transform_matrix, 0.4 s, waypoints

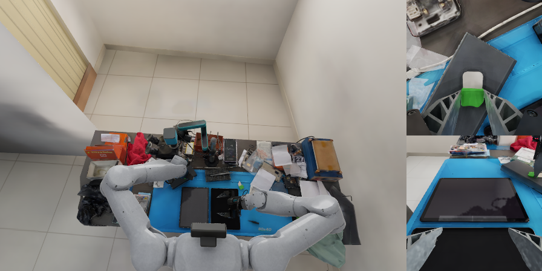R 227 -65 69, 0 82 -57, 100 0 0, 82. L 397 143 34, 13 -7 -99, -47 -88 0, 28. Camera 25 17 1273, 47 1 -88, 3 -100 0
right matrix: 0.006 1.000 0.002 0.227 0.573 -0.005 0.819 -0.065 0.819 -0.004 -0.573 0.069; gripper: 0.082
left matrix: 0.875 -0.466 0.130 0.397 -0.461 -0.885 -0.070 0.143 0.148 0.001 -0.989 0.034; gripper: 0.028

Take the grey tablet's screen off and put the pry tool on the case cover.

right matrix: 0.005 1.000 0.002 0.227 0.574 -0.005 0.819 -0.065 0.819 -0.003 -0.574 0.069
left matrix: 0.876 -0.465 0.130 0.397 -0.460 -0.885 -0.071 0.143 0.148 0.002 -0.989 0.034; gripper: 0.045
